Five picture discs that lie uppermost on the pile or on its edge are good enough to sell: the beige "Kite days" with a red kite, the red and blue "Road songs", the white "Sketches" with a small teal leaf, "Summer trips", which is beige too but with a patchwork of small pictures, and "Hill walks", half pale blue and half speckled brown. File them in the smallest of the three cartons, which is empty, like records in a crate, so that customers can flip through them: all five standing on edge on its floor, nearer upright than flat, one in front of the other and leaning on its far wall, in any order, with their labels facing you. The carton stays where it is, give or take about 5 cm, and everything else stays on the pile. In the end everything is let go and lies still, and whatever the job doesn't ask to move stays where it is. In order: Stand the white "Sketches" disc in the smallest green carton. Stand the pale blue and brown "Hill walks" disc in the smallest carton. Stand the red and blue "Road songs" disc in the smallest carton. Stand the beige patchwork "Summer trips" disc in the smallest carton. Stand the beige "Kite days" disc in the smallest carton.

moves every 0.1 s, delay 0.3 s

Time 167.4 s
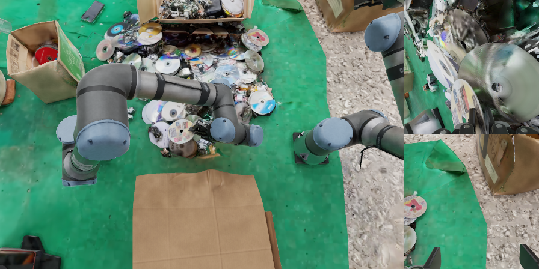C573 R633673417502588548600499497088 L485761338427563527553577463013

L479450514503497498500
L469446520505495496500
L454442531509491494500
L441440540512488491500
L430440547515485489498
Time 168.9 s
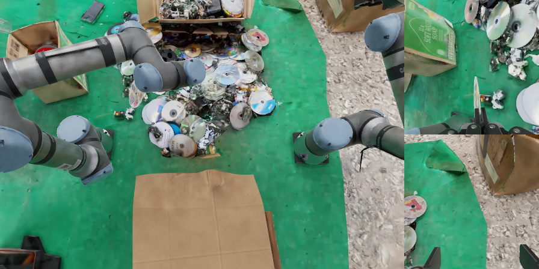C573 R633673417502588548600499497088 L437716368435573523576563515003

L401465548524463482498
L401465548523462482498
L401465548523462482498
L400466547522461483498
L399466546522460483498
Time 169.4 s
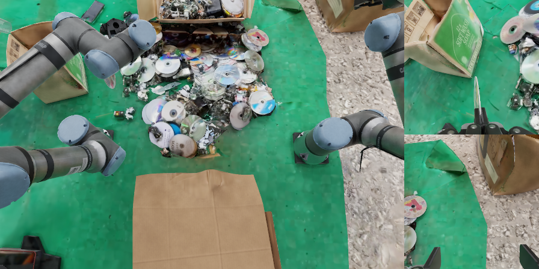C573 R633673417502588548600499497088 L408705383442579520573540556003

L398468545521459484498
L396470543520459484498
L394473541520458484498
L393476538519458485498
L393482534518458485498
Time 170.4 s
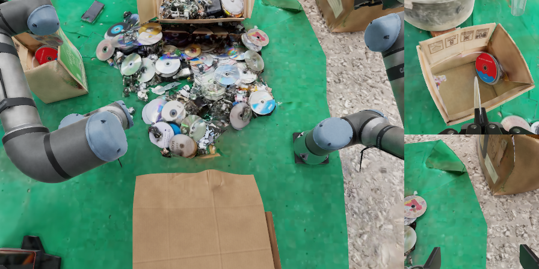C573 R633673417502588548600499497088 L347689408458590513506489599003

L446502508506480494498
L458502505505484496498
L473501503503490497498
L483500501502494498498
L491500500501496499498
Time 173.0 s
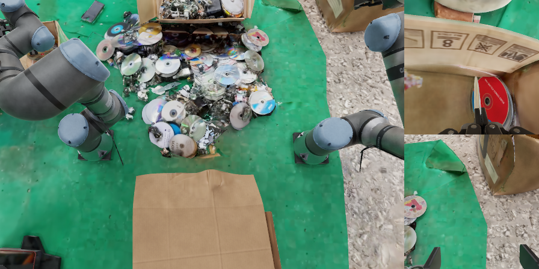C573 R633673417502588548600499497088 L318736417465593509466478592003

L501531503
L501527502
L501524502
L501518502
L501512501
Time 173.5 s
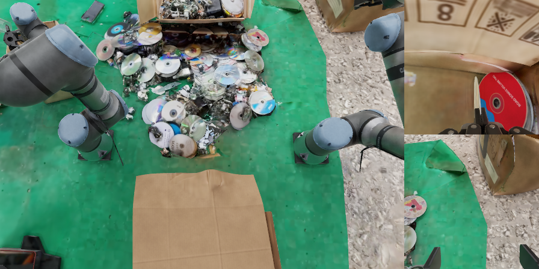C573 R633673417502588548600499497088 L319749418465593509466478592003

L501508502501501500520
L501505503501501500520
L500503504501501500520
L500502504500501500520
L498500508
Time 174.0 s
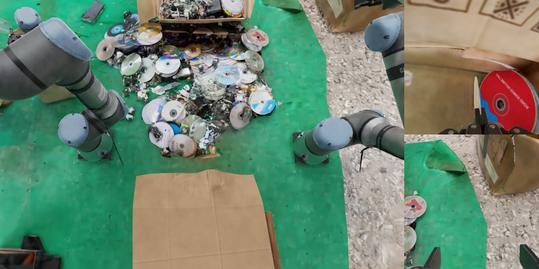C573 R633673417502588548600499497088 L318754418464593509467478592003

L497497513501500501500
L495495518502500501493
L494494521502500501493
L494493521503500501490
L494494521503501501490
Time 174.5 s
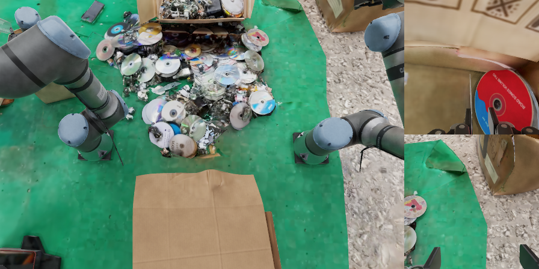C573 R633673417502588548600499497088 L318754420464593510467478592022

L496495515
L498497511
L500498506
L500499504
L501500502
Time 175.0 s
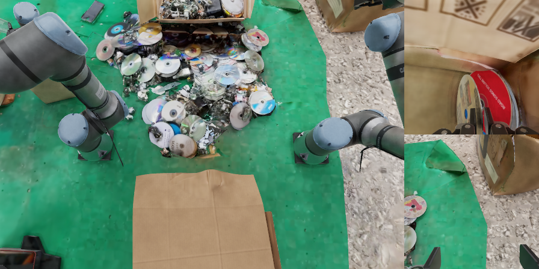C573 R633673417502588548600499497088 L316753425463592512467475591013

hold
hold
hold
hold
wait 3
L500493499
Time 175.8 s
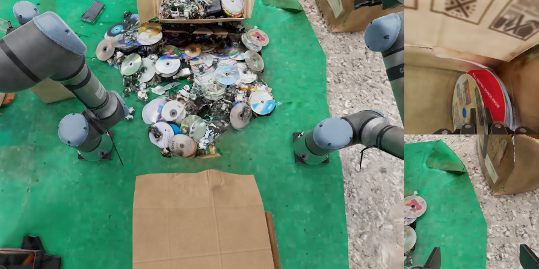C573 R633673417502588548600499497088 L316752427463592513468474591013

L500486500
L500476499
L499468500
L500457496
L500448493
L502431487
L504417482
L522412481499503500505
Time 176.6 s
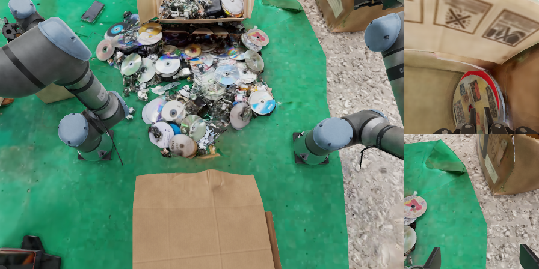C573 R633673417502588548600499497088 L316745426463592513468475591013

L540411481499505500505
L566429486498510501506
L587448492498513502506
L602467496498516502500
L611480500498517502500
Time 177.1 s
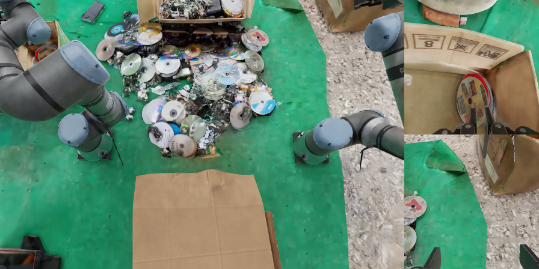C573 R633673417502588548600499497088 L321723422464592513470475592015

L615488502498519503500
L617493503497520503500
L618497504497523504500
L618499504497525504500
L618502505497528505500
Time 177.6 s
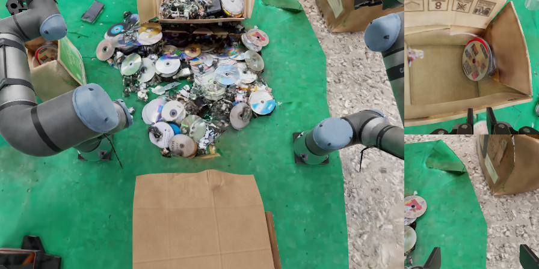C573 R633673417502588548600499497088 L351713422465592517486477596018

L618504506497530506500
L618507506496533507500
L619509507496535508500
L619511508496538509500
L619513509496540510500
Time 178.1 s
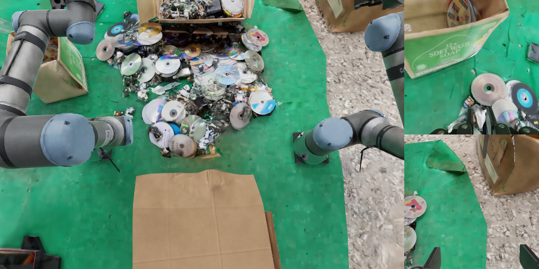C573 R633673417502588548600499497088 L387713424466591523513480597018

L619515509496542512500
L619517509496544513500
L618518510497545515500
L618519510497546516500
L618519510497546517500
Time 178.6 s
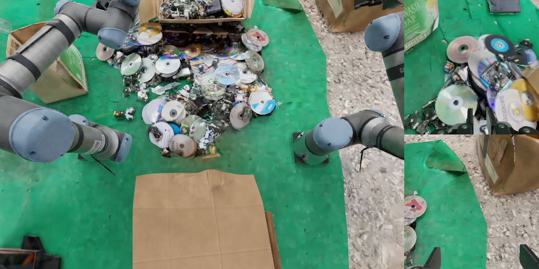C573 R633673417502588548600499497088 L422717428468589532552488585018

L619520510497545519500
L619520510497545520500
L619520510498544521500
L619520510498544522500
L619520510498544523500
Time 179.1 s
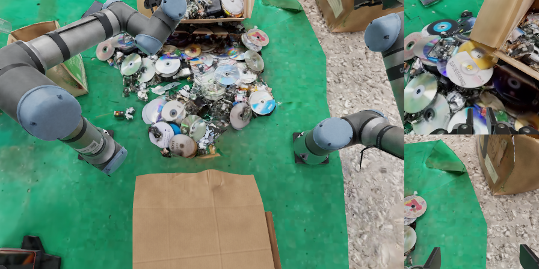C573 R633673417502588548600499497088 L458723431471586543586503551018

L619520510499543524500
L618521511499543525500
L618521511499542526500
L618522511499541527500
L617526512500540528500
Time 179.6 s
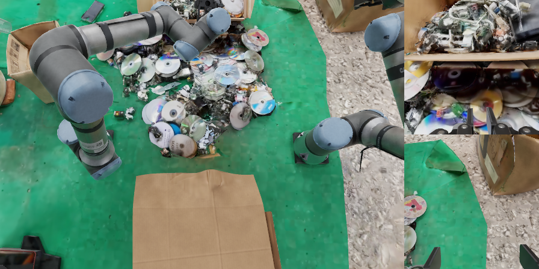C573 R633673417502588548600499497088 L493729435474581553596526507018

L615530512500540529500
L613536514500539529500
L610541515501538530500
L605548516501536530500
L600553517501534530500
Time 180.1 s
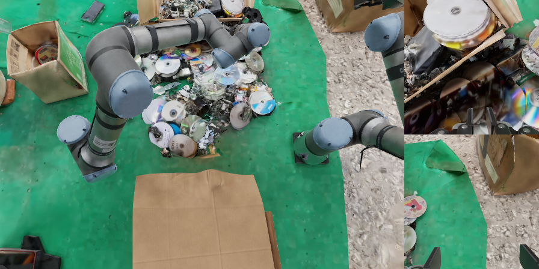C573 R633673417502588548600499497088 L529736440477575563580551468018

L589555518501530528500
L580556518501527526500
L565551516501522522500
L553547514501519519500
L539538511501514514500
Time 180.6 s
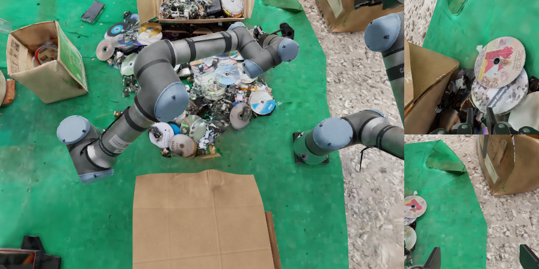C573 R633673417502588548600499497088 L560750445480568571544571444018

L529530509501511511500
L518520506501507507500
L511512504501504504500
L506506502
L503503501
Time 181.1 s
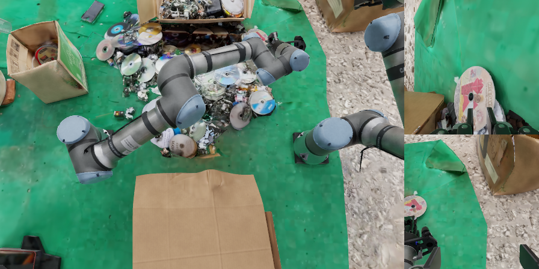C573 R633673417502588548600499497088 L575764449482564575519577439018

hold
hold
hold
hold
hold
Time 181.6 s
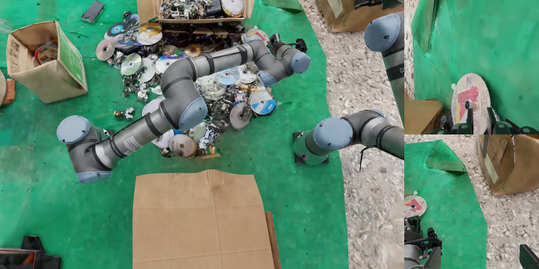C573 R633673417502588548600499497088 L577766450482563575515578439018

hold
L499506503
L498512506
L497519509
L497523513
L496522515
L496520515
L496516515
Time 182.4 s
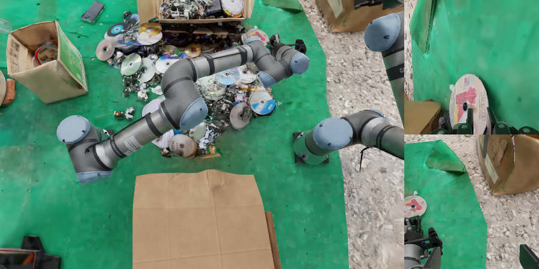C573 R633673417502588548600499497088 L577768451482563576515578439018

L496513515
L497511514
L497509514
L498506511
L498504508
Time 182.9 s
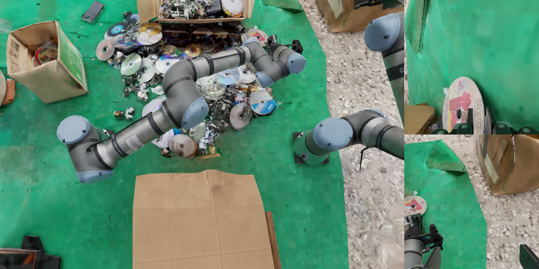C573 R633673417502588548600499497088 L576774455482563576515578439018

L499502505
L499501503
L499501502
hold
hold
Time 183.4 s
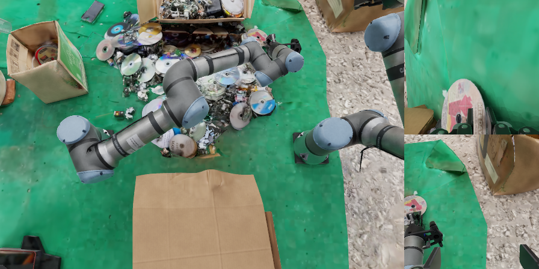C573 R633673417502588548600499497088 L575776458482563576515578439018

hold
hold
hold
hold
hold
hold
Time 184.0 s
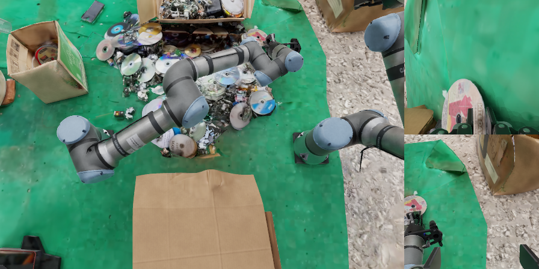C573 R633673417502588548600499497088 L575776458482563576515578439018

hold
L501499501
L501498502
L501498502500500500482
L501499502500500500482
L500501502500500500482
hold
L500502501499500500492
L499502500499500500492
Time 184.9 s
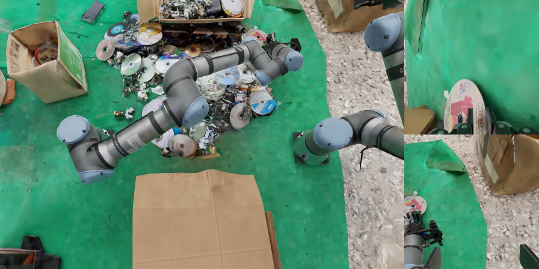C573 R633673417502588548600499497088 L575775458482563576515578439014

L499503500499500501492
L499503500
L499502500
L499502500
L499502500
L499502500
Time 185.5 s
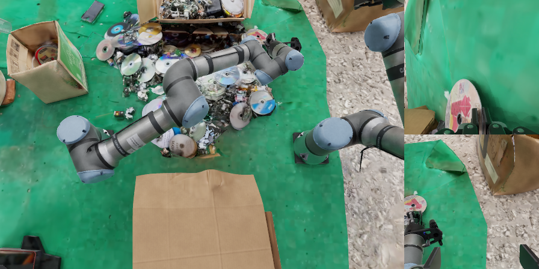C573 R633673417502588548600499497088 L576775459482563575515577438009

L499502500
L499502500
L499502500
L501497501
L502492502
L503484505
L503477507
L503470509
L502465511
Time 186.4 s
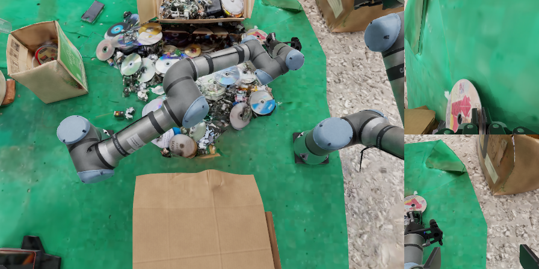C573 R633673417502588548600499497088 L576775459482564575515577438009

L501457503501500500494
L501451495501500500495
L500443481501500499500
L500435468
L499438446500498497500
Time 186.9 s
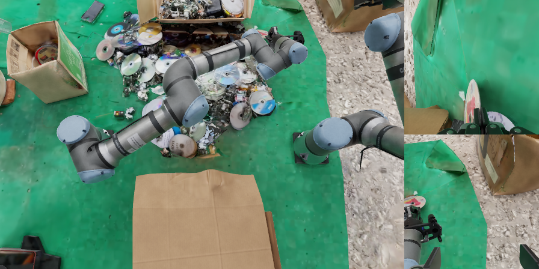C573 R633673417502588548600499497088 L576767461482564575514577438004

L496441429500497496500
L488443416500494493500
L479445408500491490498
L457446416499485484498
L438447426499479479498
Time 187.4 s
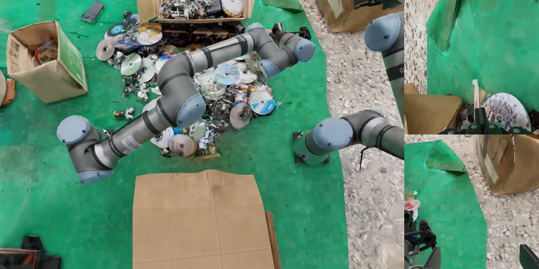C573 R633673417502588548600499497088 L576750450482564575517577438002

L418451444498473475498
L404454458498469472498
L395458473498466470498
L389461484499464470498
L386463491499463470498
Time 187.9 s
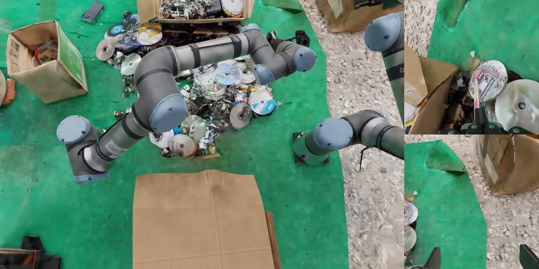C573 R633673417502588548600499497088 L563735427481568571540571443002

L385465496499462471498
L385466498500461471498
L385466499500461472498
L385466500501460473498
L385466500501459474498
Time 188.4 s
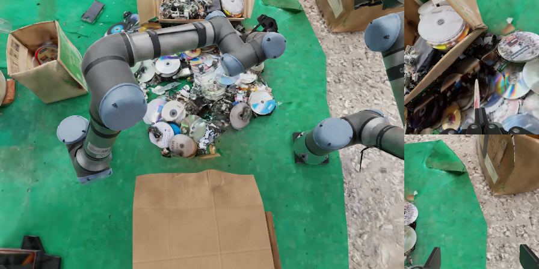C573 R633673417502588548600499497088 L530723422478575562577553464002

L385467500501459475498
L385467500501458477498
L385468500501457478498
L385468500501457479498
L385468500502456480498
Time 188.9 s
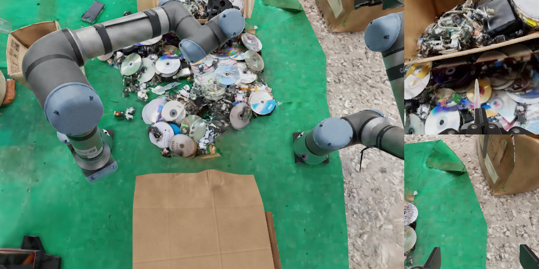C573 R633673417502588548600499497088 L496713422475581553596528502002

L385468500502456481498
L385467499502456482498
L385467499503455483498
L385467499503455484498
L385468499503454485498
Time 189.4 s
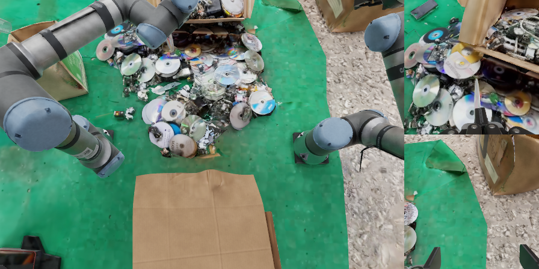C573 R633673417502588548600499497088 L461703423472587542589507545002

L386468499503454486498
L386468499504454487498
L386468499504453489498
L386468499504453490498
L385469498504455492498
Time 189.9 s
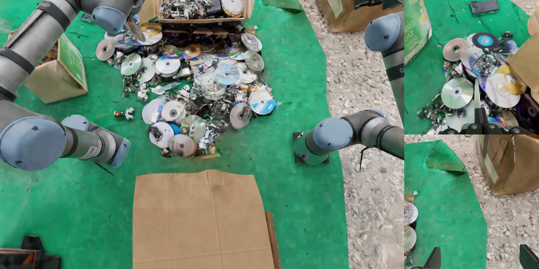C573 R633673417502588548600499497088 L426693423470590530558492581002

L385471497505456493498
L384476495504459494498
L383480493504462495498
L383487491504467496498
L384493489504471497498
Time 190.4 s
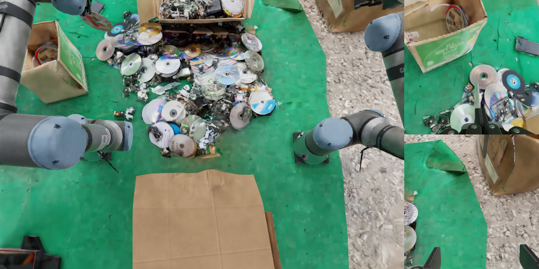C573 R633673417502588548600499497088 L391684423467593519513485598002

L386500486503476499498
L388505484503480499498
L396511483502485500498
L404514482502489500498
L418515483501493500498
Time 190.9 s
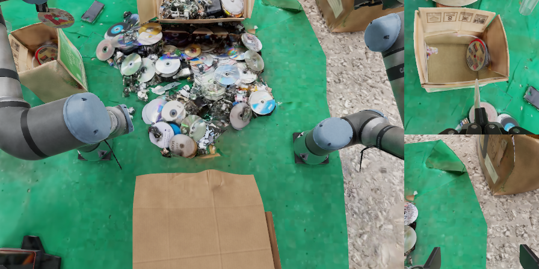C573 R633673417502588548600499497088 L356681420466594511479482596002

L430515485501495500498
L446513488
L459511490
L474507493
L484504496
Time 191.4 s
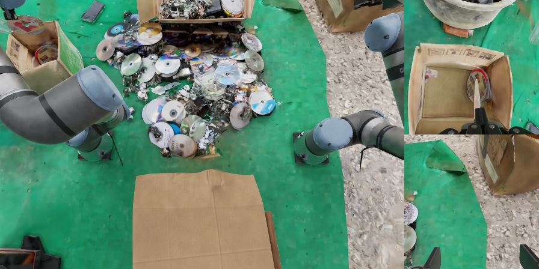C573 R633673417502588548600499497088 L329685415466594508468480593002

L492502498
L496501499
hold
hold
hold
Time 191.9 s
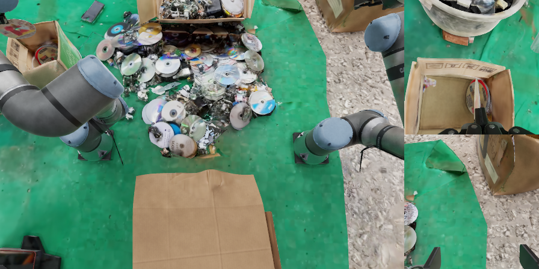C573 R633673417502588548600499497088 L321687413466594508467480592002

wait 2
L500507500
L500514500
L500531501
L500545502
L500564503
L499579504
L499591504
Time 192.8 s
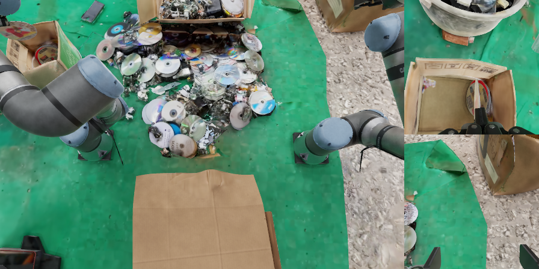C573 R633673417502588548600499497088 L320691413465593508467480592002

L499598504
L500596504
L500593503
L501582503
L501572502
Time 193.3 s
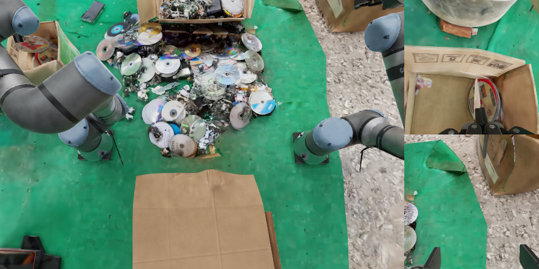C573 R633673417502588548600499497088 L320714414465593508467480592002

L501557502
L500546502
L500536502
L500529502
L500524502
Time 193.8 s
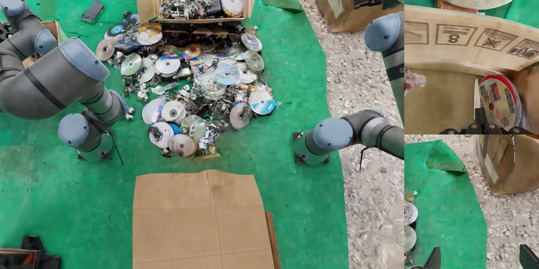C573 R633673417502588548600499497088 L319738415465593508467480592002

L500522503
L500520503
L500518503
L500514502
L500510501
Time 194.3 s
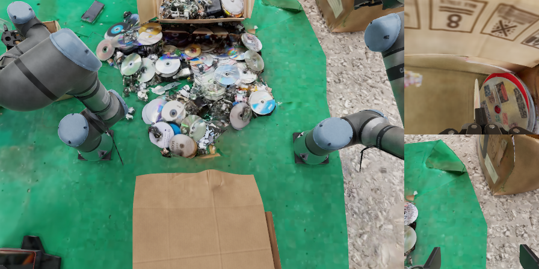C573 R633673417502588548600499497088 L319747415465593508467480592002

L500508502500500500514
L500508502500500500514
L498507508500500500513
L496505513500500500513
L494504519
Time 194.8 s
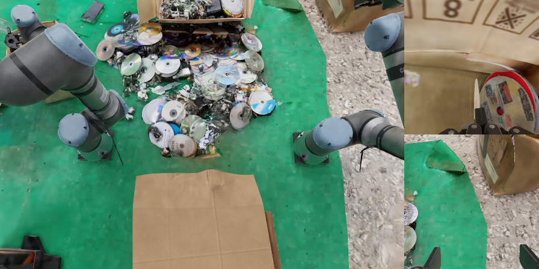C573 R633673417502588548600499497088 L319751416465593508467480592002

L492501525
L492501525
L493501524
L495500518
L497500512
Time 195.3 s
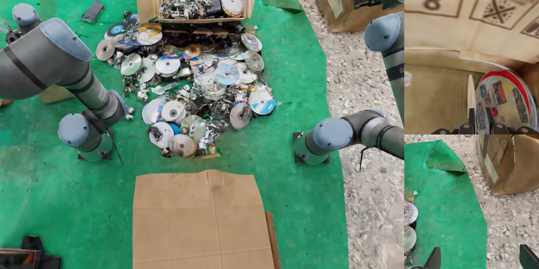C573 R633673417502588548600499497088 L318752420465593508467480592015

L498500508
L499500504
L499500503
hold
hold
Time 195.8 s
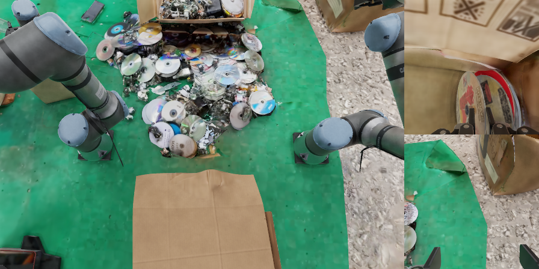C573 R633673417502588548600499497088 L316753425465593508467480592015

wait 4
L501493499
L501486499
L500477499
L500471499
L500461496
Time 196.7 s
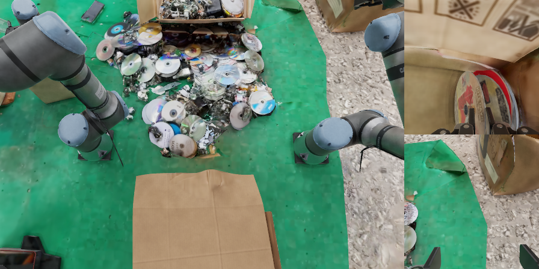C573 R633673417502588548600499497088 L316752425465593508467480592015

L501452493
L502436488
L503423484
L507411480502501497519
L511404477503502495519
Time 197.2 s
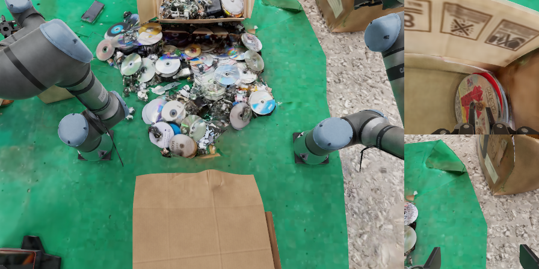C573 R633673417502588548600499497088 L316743424465593508467480592015

L516408476505503491540
L520413475507503488540
L521425478508503487540
L522436480509503486540
L519451484508503488540
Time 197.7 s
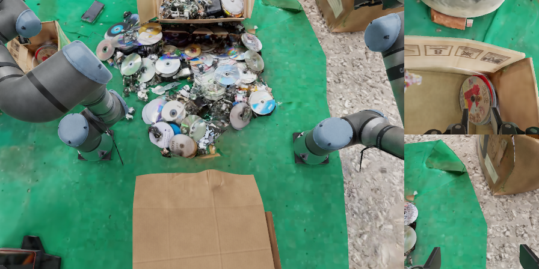C573 R633673417502588548600499497088 L318717419469595510467479592031

L515462488507503490532
L510475492504502493521
L506485496503501496514
L503492498
L502496499
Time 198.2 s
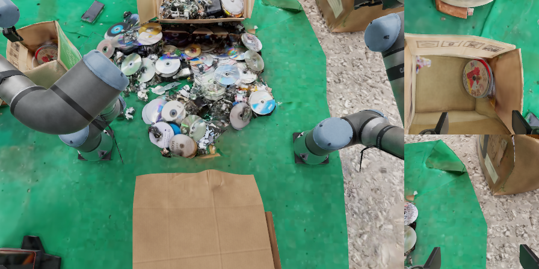C573 R633673417502588548600499497088 L324699413482597519467476591080

L501498499
L500498500
hold
hold
hold
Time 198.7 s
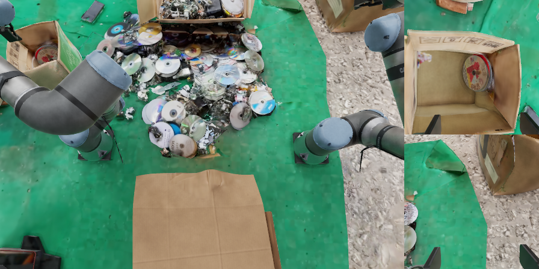C573 R633673417502588548600499497088 L326697412485597521467475591088

hold
hold
hold
hold
hold
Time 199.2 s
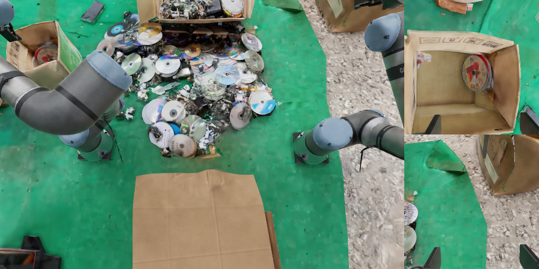C573 R633673417502588548600499497088 L326696413485597521467475591088

hold
hold
hold
hold
hold
